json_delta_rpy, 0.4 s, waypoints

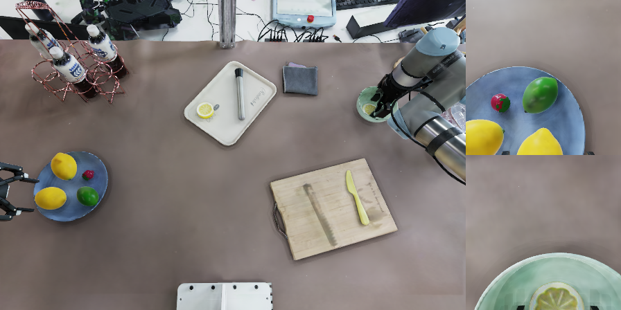R 679 -528 29, 0 -1 -100, -96 27 0, 65. L 353 518 116, 3 -47 -88, -100 -7 0, 75. Camera 212 -14 816, 35 -2 -94, -1 -100 1

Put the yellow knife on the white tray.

{"right": {"position": {"x": -44.0, "y": 14.4, "z": 155.0}, "rotation": {"roll": -2.4, "pitch": -0.3, "yaw": 15.2}}, "left": {"position": {"x": 0.0, "y": -0.1, "z": 0.0}}}
